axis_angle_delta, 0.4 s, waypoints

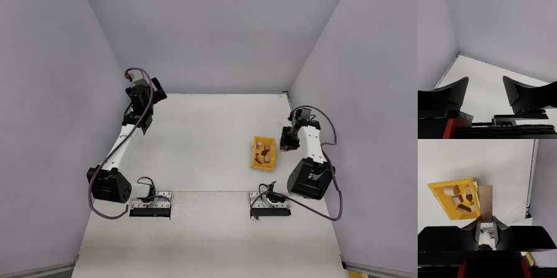R 241 -388 140, 25 -8 -96, -25 -97 1, 30. L 439 287 341, 96 19 -19, 23 -94 24, 92. Camera -170 12 967, 49 0 -87, 0 -100 0

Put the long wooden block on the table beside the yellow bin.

right position: 4.5 -9.0 -6.6; rotation: -0.08 -0.95 -0.29 12.2; gripper: 1.9
left position: 0.0 0.0 0.0
